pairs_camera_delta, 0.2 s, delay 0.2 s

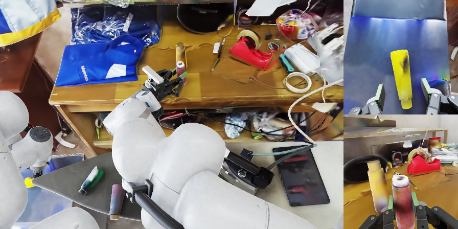R 33 -159 1025, 70 -62 35, 71 57 -42, 33. L -589 264 1191, -38 57 72, -20 -82 54, 70. Camera 845, -8 -53 -84

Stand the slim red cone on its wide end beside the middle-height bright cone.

R: position x=+1 y=+4 z=+6 rotation rx=-0.5 ry=-0.6 rz=+0.2 grip=-27 | L: position x=+0 y=+0 z=+0 rotation rx=+0.0 ry=+0.0 rz=-0.1 grip=+1
